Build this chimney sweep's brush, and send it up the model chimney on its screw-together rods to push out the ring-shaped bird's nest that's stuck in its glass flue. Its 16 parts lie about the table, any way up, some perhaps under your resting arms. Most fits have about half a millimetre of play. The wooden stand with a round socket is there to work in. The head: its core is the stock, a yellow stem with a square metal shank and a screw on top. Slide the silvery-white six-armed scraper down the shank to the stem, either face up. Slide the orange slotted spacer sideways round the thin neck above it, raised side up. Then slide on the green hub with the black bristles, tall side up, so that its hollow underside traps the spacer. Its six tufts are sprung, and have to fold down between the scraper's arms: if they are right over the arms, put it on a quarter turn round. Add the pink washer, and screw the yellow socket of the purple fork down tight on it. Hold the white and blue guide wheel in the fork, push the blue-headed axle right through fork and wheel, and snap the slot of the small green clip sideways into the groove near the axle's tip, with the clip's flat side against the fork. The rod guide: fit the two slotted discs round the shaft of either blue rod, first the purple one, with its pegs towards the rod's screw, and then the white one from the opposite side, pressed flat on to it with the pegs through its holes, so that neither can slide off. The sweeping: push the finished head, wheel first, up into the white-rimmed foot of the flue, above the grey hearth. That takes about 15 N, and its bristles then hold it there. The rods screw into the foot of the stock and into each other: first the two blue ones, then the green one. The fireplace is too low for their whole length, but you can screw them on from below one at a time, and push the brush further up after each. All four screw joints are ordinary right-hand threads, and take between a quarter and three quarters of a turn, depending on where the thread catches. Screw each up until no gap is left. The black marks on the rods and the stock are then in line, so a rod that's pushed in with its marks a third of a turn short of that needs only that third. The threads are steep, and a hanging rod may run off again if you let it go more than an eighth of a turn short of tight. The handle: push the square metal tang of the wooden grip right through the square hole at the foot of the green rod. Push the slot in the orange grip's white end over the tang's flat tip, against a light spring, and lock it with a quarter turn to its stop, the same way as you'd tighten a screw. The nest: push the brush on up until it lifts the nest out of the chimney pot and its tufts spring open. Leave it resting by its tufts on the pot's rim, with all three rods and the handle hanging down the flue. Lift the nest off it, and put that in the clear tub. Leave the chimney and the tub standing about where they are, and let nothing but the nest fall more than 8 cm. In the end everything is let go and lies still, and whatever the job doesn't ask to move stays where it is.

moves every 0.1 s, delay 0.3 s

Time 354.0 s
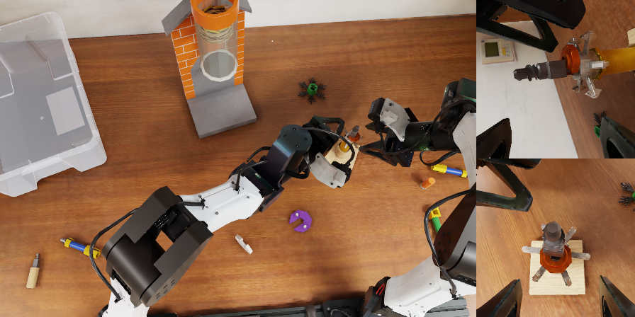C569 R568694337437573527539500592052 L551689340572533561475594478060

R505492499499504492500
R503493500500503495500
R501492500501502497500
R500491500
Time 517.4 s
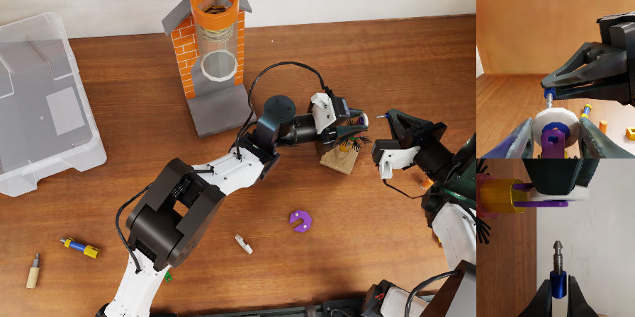C569 R577677342459526587495403526010 L562676339599500516516500401031

L499505502500500501500
L499505502
L499505502
L499505502
L499505502
L499505502
L500504501
L500504500
L501503500
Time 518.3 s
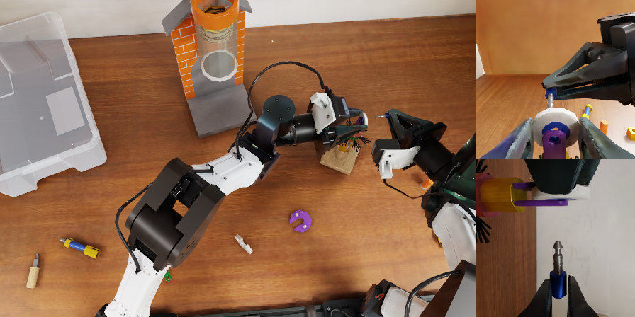C569 R577677342459526587495403526010 L562676339599500516516501401031

L501503500
L501503500
L501503500
L501503500
L501503500
L501503500
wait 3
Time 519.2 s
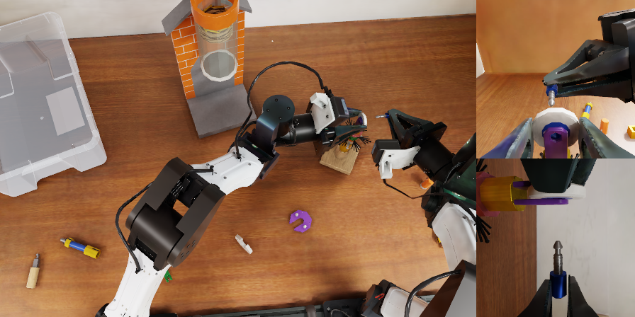C569 R577677342459526587495403526010 L562677339599500516516501401031

L500498500
L500498500
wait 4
L500497500
L500496500501500499500
L500496500
L500496500
L500496500
L500496500
L500496500
L500497500
L500497500
L500498500
L500498500
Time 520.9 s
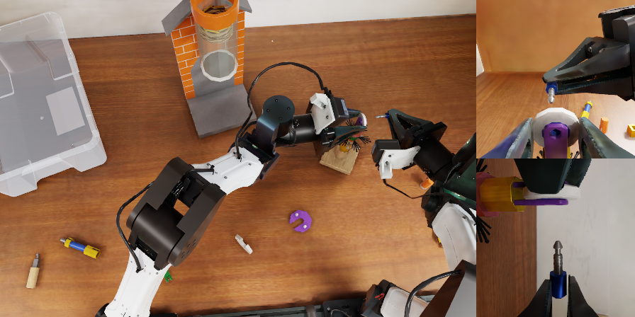C569 R577677342459526587495403526010 L562677339599500516516501401031

L500498500
L500498500
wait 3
R497500499500498501491
R493500498500497501491
R493500498500497501491
R491500497500496502491
R489500496500495503491
R487501495500494503491
R486502495499494503491
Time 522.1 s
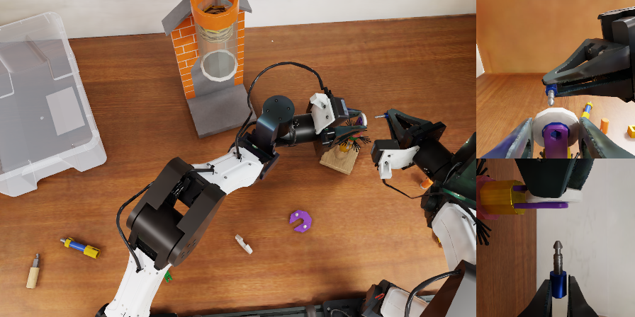C569 R576677342458525587495403526010 L562677339599500516516501401031

R489502495499496503491
R492502496499497503491
R496502497
R497503497499499502491
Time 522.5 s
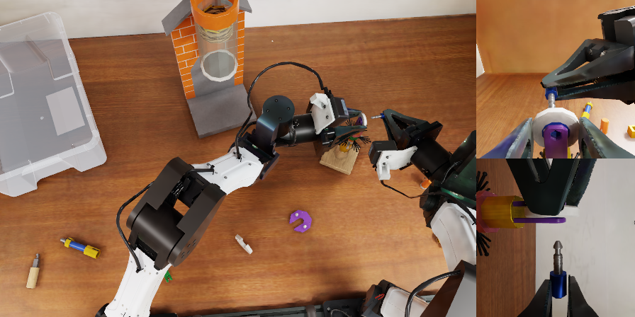C569 R574677342455525586495403525010 L562677339599500516516501401031

R497503497
R497503497
R497503497
R497503497
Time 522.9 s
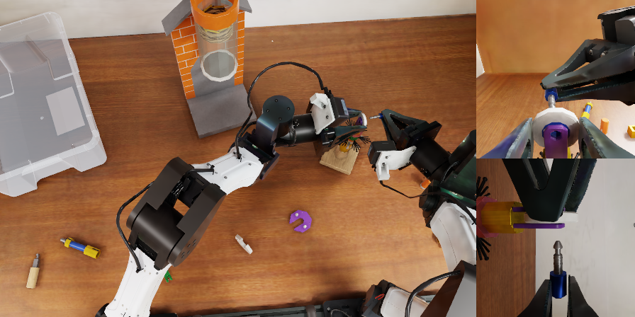C569 R573677342454524585495403525010 L562677339599500516516501401031

R497503497
R498501498
R498500499
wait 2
R497500499
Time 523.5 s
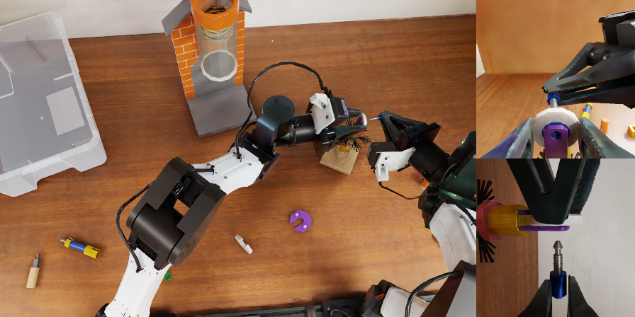C569 R573678342454525585496404526010 L562677339599500516516501401031

R495500498
R495500498
R495499499
R496500499
R497500500
hold
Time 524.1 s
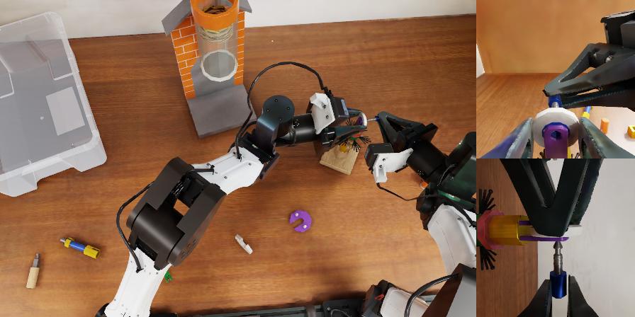C569 R571677341452524584496403526010 L562677339599500516516501401031

hold
hold
hold
hold
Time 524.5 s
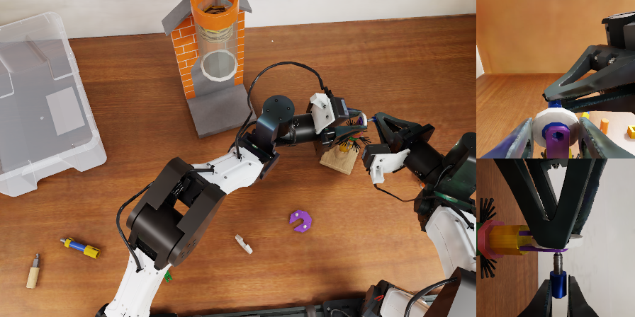C569 R570677341452524584496403526010 L562677339599500516516501401031

hold
hold
R499500500
R498500500
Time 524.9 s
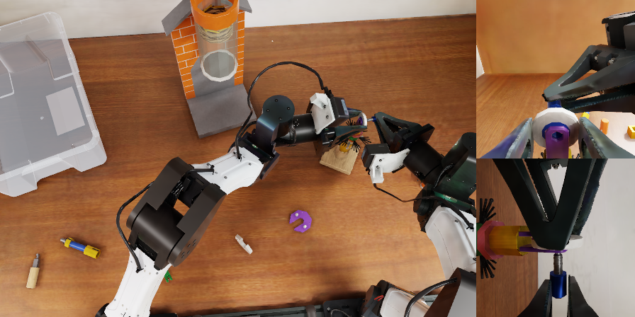C569 R570677341452524584496403526010 L562677339599500516516501401031

R497500500
R496501499
R495500499
R495500499
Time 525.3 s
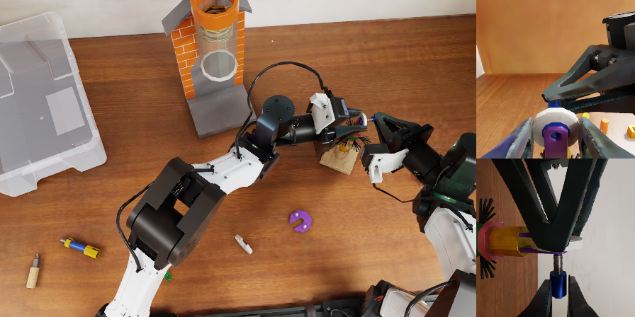C569 R569677341453525585496403526010 L562677339599500516516501401031

R497500500
hold
hold
hold
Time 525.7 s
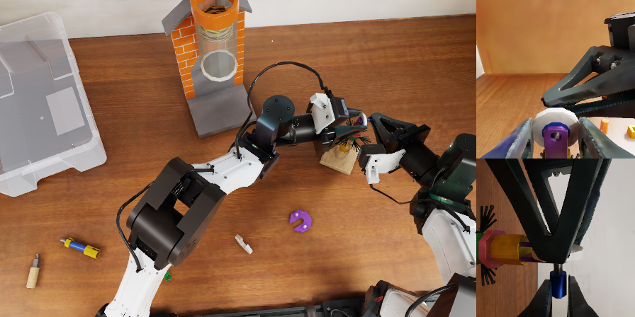C569 R568677340453525585496403526010 L562677339599500516516501401031

R498501500
R497500499
R496500499
R495500499
R494500499
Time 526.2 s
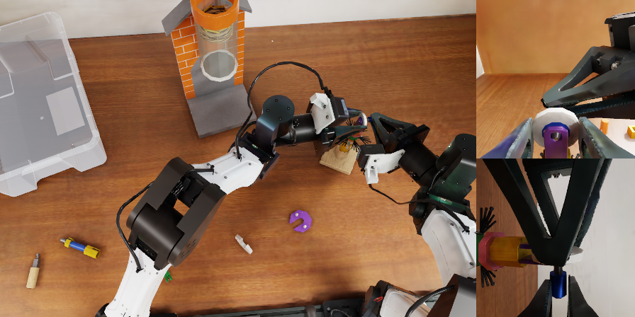C569 R568677340453525585496403526010 L562677339599500516516501401031

R494500499
R497500499
R498500499
hold
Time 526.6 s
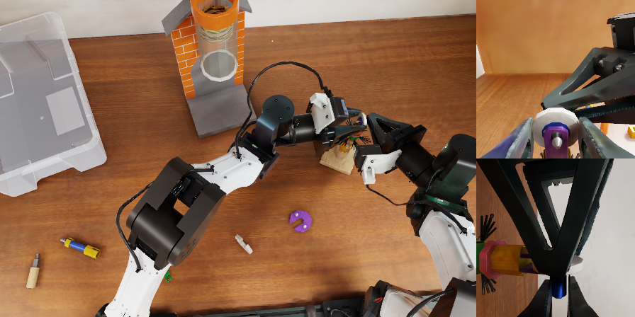C569 R566677340453525585496403526010 L562677339599500516516501401031

hold
hold
R498500499
hold
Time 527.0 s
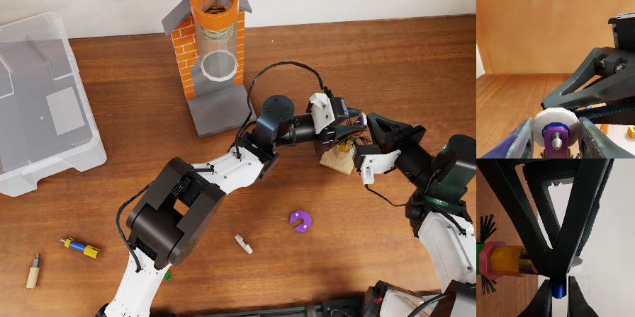C569 R566677340454525585496403526010 L562677339599500516516501401031

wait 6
L500500500500500500520
L500500500500500500520
L500500500500500500510
R502500501
R502500501
R502500501
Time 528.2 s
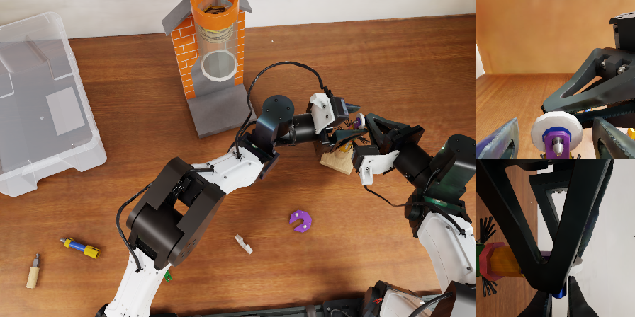C569 R565677340453525585496403526010 L562677339599500516516501401050

R502501501
R502501501
R502501501
R502501501
R502501501
R502501501
R502501501
R502501501
hold
L487501498
L474501497
L461504498493497503500
L454504501487495505500
L467499500489496503500
L474500500487496503500
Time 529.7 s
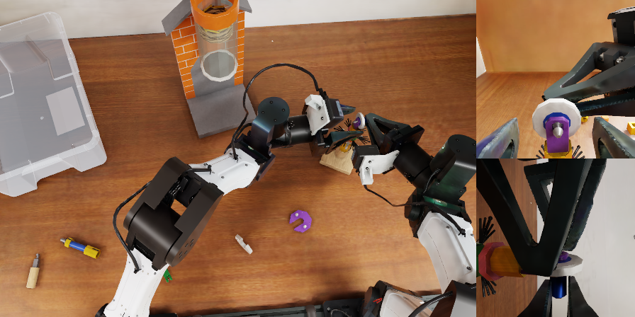C569 R565677340452524585496403525010 L558678339598501517517500402050

L477509499481495506500
L473513500478492507495
L471509503479489506495
L469509502479488506495
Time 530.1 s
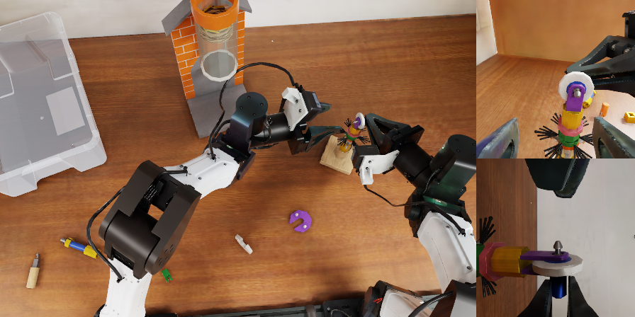C569 R565677340452524585496403525010 L548679341597509523524489403050

L468511501478487506495
L467513500478486507495
L466514498478486507495
L465514495479485507495
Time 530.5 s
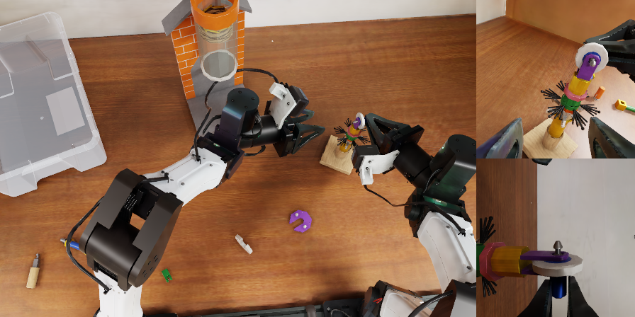C569 R565677340452524585496403526010 L540683341593523527534468411044

L464515494480485507495
L464516491480485507495
L463517489479485507500
L462518486479484507500
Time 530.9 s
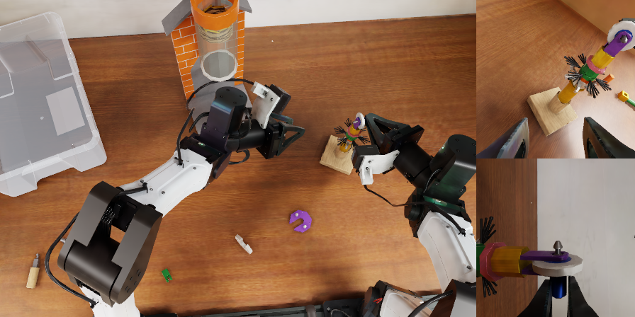C569 R565677340452524585496403526010 L530687339586539532549452427037

L462517484480484507500
L461517481480484508500
L461517480480484508500
L461517478480484508500
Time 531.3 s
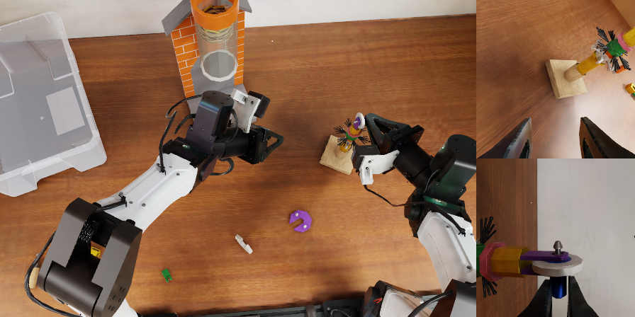C569 R565677340452524585496403526010 L519692335578554533562443447033

L461518476481484508500
L472514482487488506500
L473513481487488506500
L469515475484487508500
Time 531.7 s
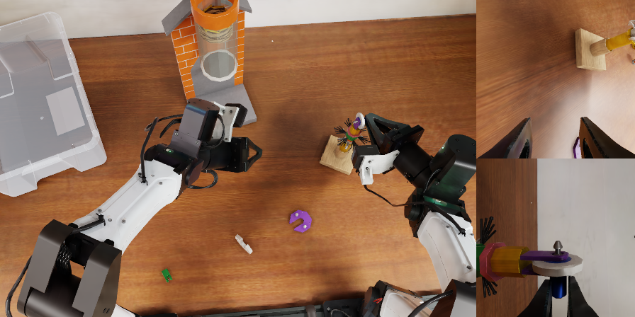C569 R565677340452524585496403526010 L507696328567568530574440471033

L472514478487489506500
L472513478488488506500
L470515473485487508500
L473514475486489507500
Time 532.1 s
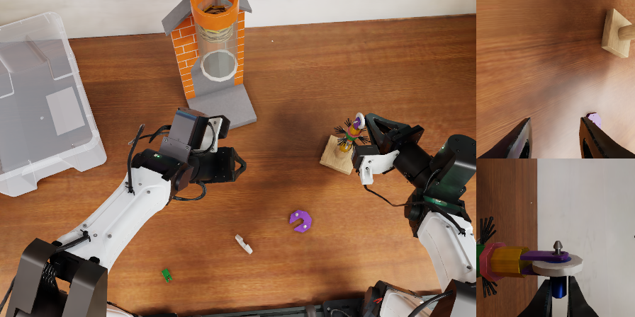C569 R565677340452524585496403526010 L499698321559577526581442488033

L473512475487488507500
L470513470486488508500
L472513471487489507500
L472512472487488508500
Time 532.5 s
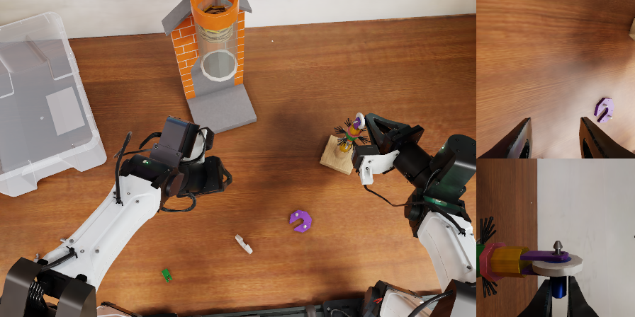C569 R565677340452524585496403526010 L492700314551583521585447504033

L471512467485488509500
L473512469487489508500
L473510469488488508500
L472510465486488509500
